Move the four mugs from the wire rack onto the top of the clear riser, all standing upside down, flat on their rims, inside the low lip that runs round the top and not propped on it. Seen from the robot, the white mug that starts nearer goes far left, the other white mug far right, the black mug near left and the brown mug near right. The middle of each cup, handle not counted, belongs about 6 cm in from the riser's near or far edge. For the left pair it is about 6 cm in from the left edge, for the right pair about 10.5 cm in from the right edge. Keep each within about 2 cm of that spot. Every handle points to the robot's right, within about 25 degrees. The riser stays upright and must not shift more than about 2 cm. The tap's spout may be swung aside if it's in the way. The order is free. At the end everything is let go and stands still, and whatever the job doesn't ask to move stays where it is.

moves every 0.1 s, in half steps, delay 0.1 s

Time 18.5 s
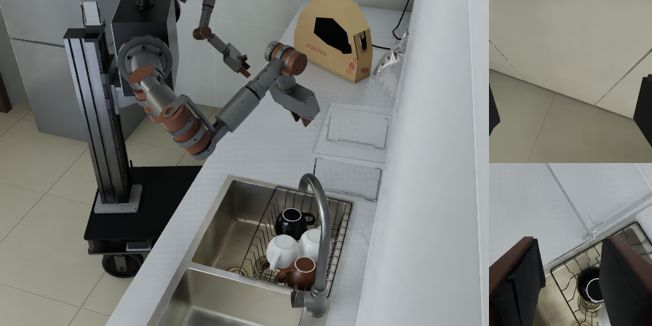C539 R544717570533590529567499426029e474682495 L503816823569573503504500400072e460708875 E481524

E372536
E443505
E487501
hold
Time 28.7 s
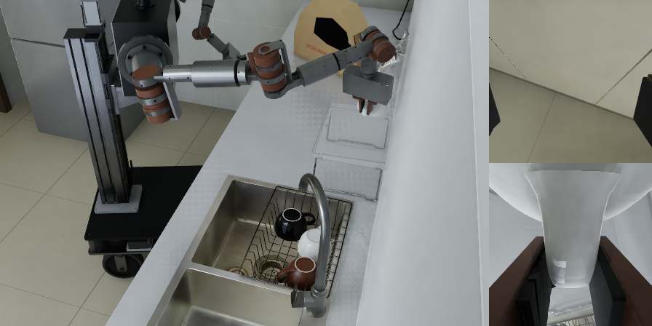C539 R597729602513597521584500446018e520676554 L502816823568573503505500400072e459708875 E451540

hold
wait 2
R503510497497500500490
R506518497
R506522497
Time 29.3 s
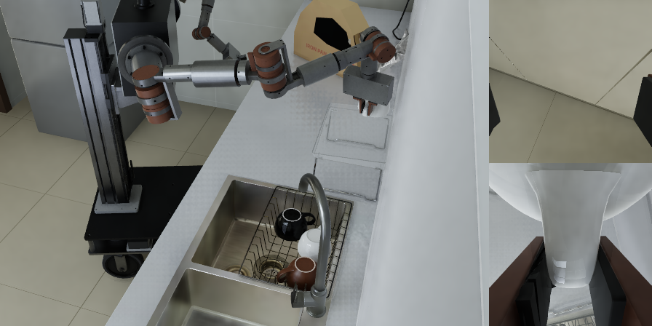C539 R598731601514597520584499446018e520677554 L502816823568573503505500400072e459708875 E451540

R507522496
R507522496
R507522496
R507522496
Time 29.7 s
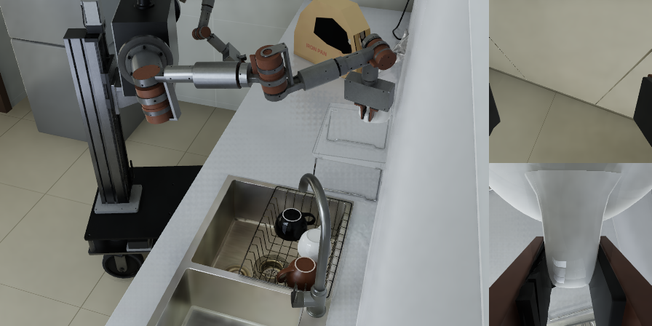C539 R599736600514597520584499446018e521679554 L503816823568573503505500400072e459708875 E451540

R506522497
R506522497
R508522497
R504518499
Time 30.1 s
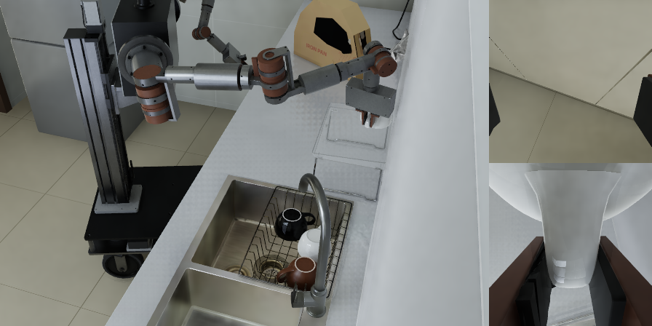C539 R601740599514597520584499446018e522682555 L503816823568573503505500400072e459708875 E451540

R500514500
R500510500
R500506500
R499504499499500501514
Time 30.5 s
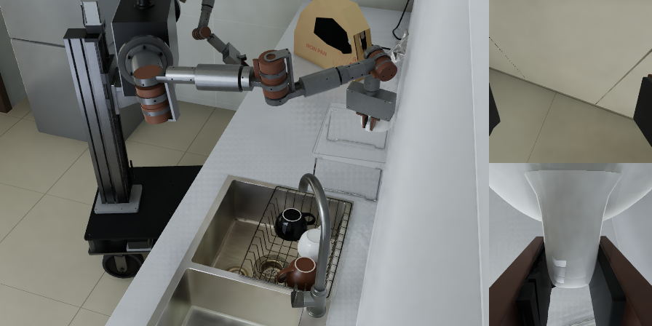C539 R601742599514597520584499446018e522683555 L503816823568573503505500400072e459708875 E451540

R500500500499500501511
hold
hold
hold
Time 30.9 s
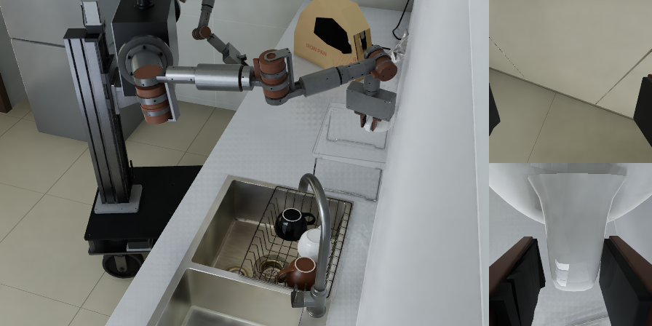C539 R601743600513597520584500446029e522682556 L503816823568573503505500400072e459708875 E451540

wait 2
R499472499
R497444497
R493436490501508499500
R488438483503514497500
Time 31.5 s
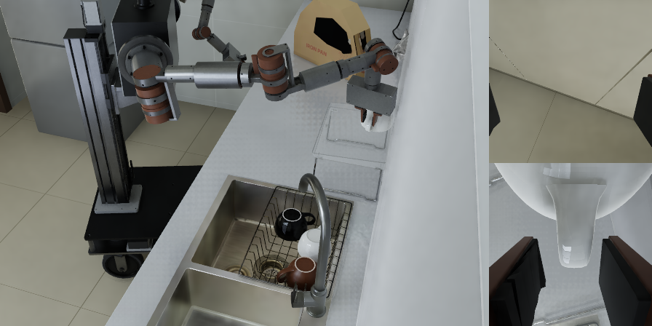C539 R600734599513597520583500444029e521679554 L502816823568573503505500400072e459708875 E451540

R483442472503518497500
R475446465503522497500
R471448458503526497500
R467450451504530496500
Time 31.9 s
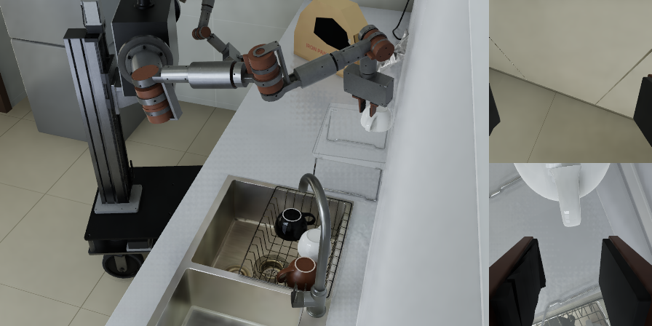C539 R596724593518597519574500433029e517674546 L503816823568573503505500400072e459708875 E451540

R465448447503528494500
R466446443501524496500
R466442445501518496500
R466438443503516497500
